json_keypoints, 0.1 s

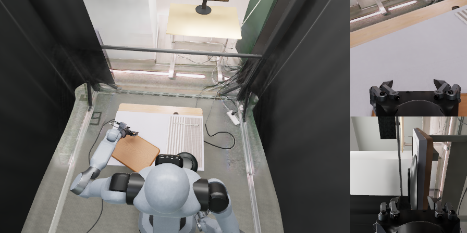R 134 -156 14, 93 37 0, 0 0 -100, 61. L 511 338 51, 53 -26 -81, -44 -90 0, 88. Camera -84 -15 1417, 48 1 -88, 7 -100 3
{"right": {"points": [22.4, -200.5, 13.5, 133.7, -155.7, 54.0, 133.8, -155.7, -26.7]}, "left": {"points": [447.6, 368.9, 148.2, 487.7, 289.3, 51.3, 535.1, 386.9, 51.4]}}

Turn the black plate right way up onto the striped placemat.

{"right": {"points": [24.9, -200.2, 14.7, 136.1, -155.2, 54.2, 136.1, -155.3, -24.9]}, "left": {"points": [447.3, 367.8, 146.1, 487.0, 287.2, 49.4, 534.9, 386.0, 49.1]}}
